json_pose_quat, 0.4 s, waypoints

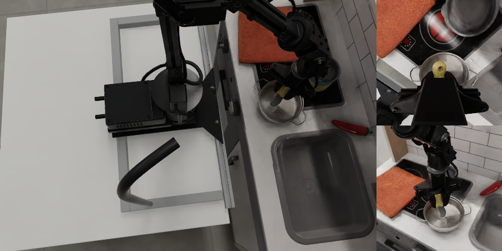R 224 -9 107, -2 1 -100, 68 -73 -2, 20. Camera -6 -230 695, 3 27 -96, 99 -12 0
{"arm": {"position": [0.224, -0.009, 0.107], "rotation": [0.007, -0.931, -0.365, 0.006], "gripper": 0.020}}

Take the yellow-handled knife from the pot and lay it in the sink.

{"arm": {"position": [0.248, -0.104, 0.106], "rotation": [0.002, -0.987, -0.160, -0.001], "gripper": 0.015}}
